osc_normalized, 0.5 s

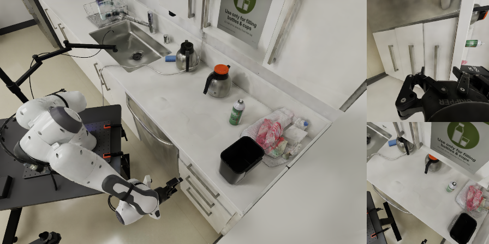R 497 -346 -76, 80 42 -43, 39 19 90, 88. Camera 435 -736 980, 13 59 -79, 98 -21 0

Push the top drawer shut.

[-0.002, -0.001, 0.002, 0.000, 0.000, 0.000, -1.00]
